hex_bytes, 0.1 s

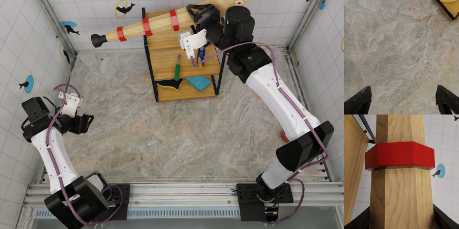R 39 476 609, -61 5 79, -16 -98 -6, 54. L -359 755 428, 23 71 66, 94 1 -33, 69. Camera 951, -3 87 49, 100 4 0

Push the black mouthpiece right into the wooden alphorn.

7BB7E187B7F78097FE93280080080080080080045D
